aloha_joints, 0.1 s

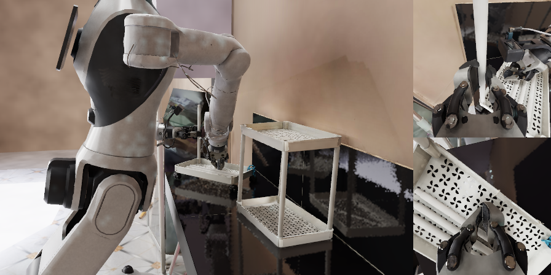R joints -175 111 125 -68 30 7 9, 357 208 51, 18 53 -83, 95 -32 1, 0. L joints 51 -12 17 -103 20 16 69, 317 326 173, 92 -39 -3, -39 -92 0, 11. Camera -169 -1154 448, 33 93 -19, 94 -33 0
[0.888, -0.206, 0.304, -1.793, 0.343, 0.288, 1.204, 0.09, -3.052, 1.943, 2.189, -1.180, 0.518, 0.117, 0.149, 0.00]

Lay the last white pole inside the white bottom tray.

[0.873, -0.175, 0.297, -1.829, 0.353, 0.286, 1.199, 0.00, -3.057, 1.943, 2.182, -1.180, 0.520, 0.115, 0.160, 0.00]
